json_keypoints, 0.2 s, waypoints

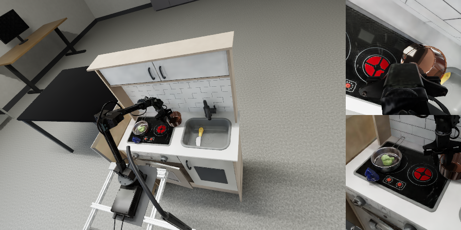R 338 -81 48, 6 -8 -99, 46 -88 10, 26. Camera -218 -495 766, 58 38 -72, 22 -92 -32
{"arm": {"points": [331.5, -71.2, 167.6, 327.7, -61.0, 45.9, 348.9, -101.3, 50.5]}}

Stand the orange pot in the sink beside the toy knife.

{"arm": {"points": [330.5, -71.6, 157.5, 330.2, -72.8, 37.1, 339.3, -90.6, 38.9]}}
